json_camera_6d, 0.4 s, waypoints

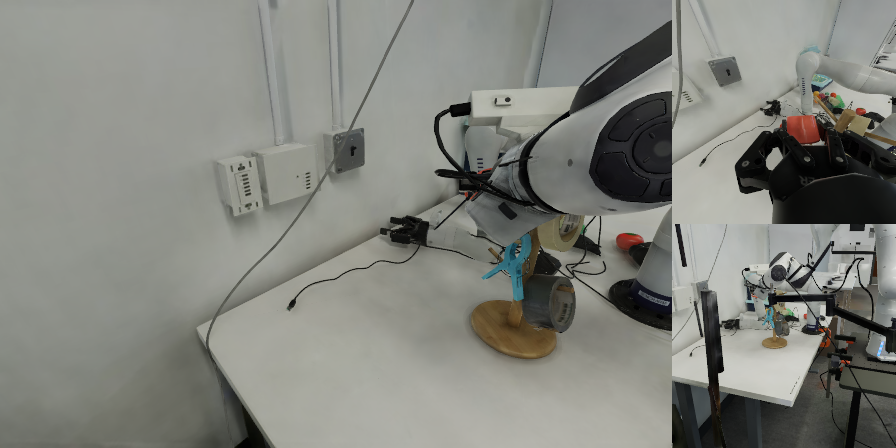R 259 -65 547, 16 -4 99, 99 1 -15, 54. Camera 551, -5 -89 -45
{"arm": {"position": [0.259, -0.065, 0.547], "rotation": [0.001, -0.999, -0.044, 0.988, 0.007, -0.155], "gripper": 0.054}}

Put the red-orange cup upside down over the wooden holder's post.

{"arm": {"position": [0.347, -0.136, 0.543], "rotation": [-0.165, -0.938, -0.306, 0.986, -0.155, -0.055], "gripper": 0.014}}
